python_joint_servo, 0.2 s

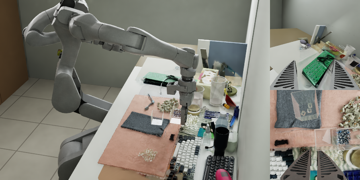R joints 33 -56 -129 -85 -10 35 57, 357 -323 30, 0 0 -100, 45 89 0, 20. L joints 142 -17 -8 -167 -17 32 -11, 207 250 165, 92 -2 -39, 12 -94 32, 119. Base. Camera -75 -1878 1071, 10 87 -48, 99 -12 0
right.servo_j([0.576, -0.980, -2.244, -1.475, -0.168, 0.613, 0.990])
right.gripper.move(0.020)
left.servo_j([2.480, -0.303, -0.146, -2.919, -0.291, 0.554, -0.196])
left.gripper.move(0.119)
base.move(0.000, 0.000, 0.000)

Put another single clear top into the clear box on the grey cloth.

right.servo_j([0.572, -0.979, -2.244, -1.475, -0.171, 0.611, 0.986])
right.gripper.move(0.021)
